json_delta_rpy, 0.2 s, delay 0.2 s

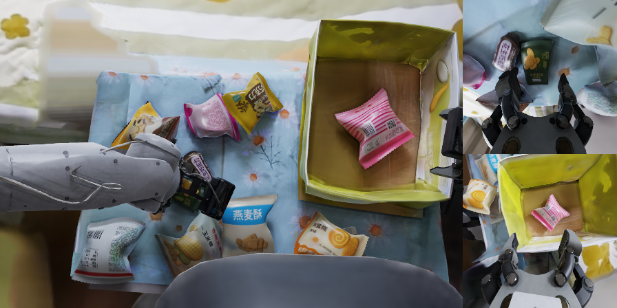R 379 -292 187, 11 63 -76, 98 -17 0, 86. L 290 157 27, 1 -3 -100, -94 33 -2, 73. Camera 198 33 1054, 16 1 -99, 7 -100 0

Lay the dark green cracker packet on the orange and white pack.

{"left": {"position": {"x": 0.5, "y": -0.1, "z": -5.9}}}
